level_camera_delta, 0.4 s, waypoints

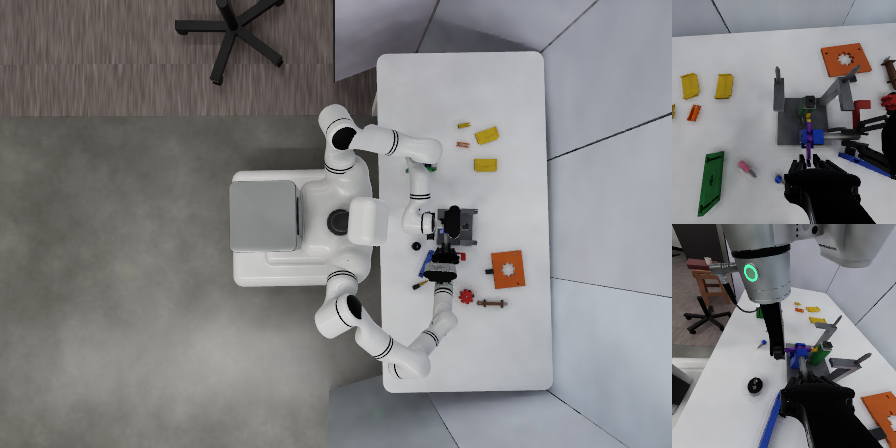R 371 1933 -19, 17 69 70, 98 -21 -4, 13. L 331 1952 50, 27 96 0, -2 0 -100, 14. Camera 2007, 0 100 3, 100 0 0

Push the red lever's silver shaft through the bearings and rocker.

R499498502497501500487 L500500500500500500499
